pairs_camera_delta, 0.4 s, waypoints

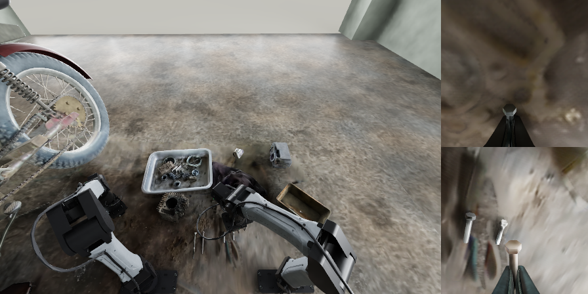R 64 312 691, 4 65 76, 95 -27 18, 6. L -464 307 810, 0 66 75, -79 -46 41, 4. Camera 825, 0 -66 -75

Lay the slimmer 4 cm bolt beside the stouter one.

R: position x=-66 y=+31 z=+4 rotation rx=-1.1 ry=+7.4 rz=+9.7 grip=-6 | L: position x=-4 y=-26 z=-18 rotation rx=+4.2 ry=-2.4 rz=+2.2 grip=-4
